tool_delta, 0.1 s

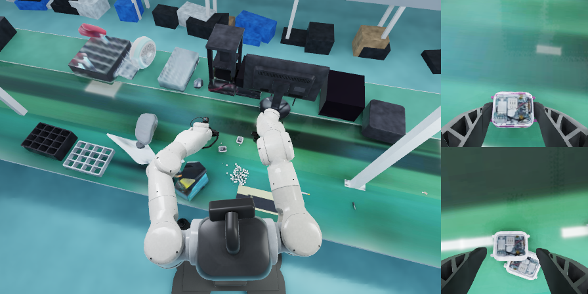R 207 1165 664, 2 100 7, 92 1 -39, 59. L -102 1172 764, 9 82 57, 99 -1 -15, 44. Camera 1211, -2 87 49, 100 2 0

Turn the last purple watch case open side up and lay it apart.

R499501501500500499500 L499499501501500500490
